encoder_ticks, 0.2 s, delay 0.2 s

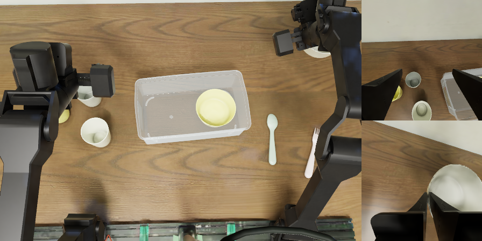R joints -6 120 112 -53 3 -20, 515 -319 170, 47 -11 -87, 18 -96 22, 2. L joints 0 69 74 -44 1 1, 349 247 304, 78 -2 -63, -2 -100 0, 86. Camera 31 30 888, 32 -1 -95, 0 -100 1
1978,3415,3326,1443,2086,1815,2,2044,2831,2890,1546,2056,2054,86

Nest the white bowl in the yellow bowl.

1990,3398,3330,1423,2090,1828,0,2044,2831,2890,1546,2056,2054,86
